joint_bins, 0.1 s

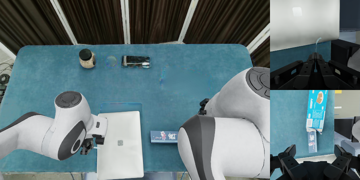R joints 0 -40 0 -154 -1 112 46, 323 -258 299, -4 -1 -100, -100 2 4, 85. L joints -19 -15 0 -162 -6 131 31, 269 144 122, -28 2 -96, -96 0 28, 2. Camera 211 -55 876, 38 3 -92, 5 -100 -2

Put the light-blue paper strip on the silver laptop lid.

128 128 128 128 128 128 128 255 126 136 125 132 125 132 126 1
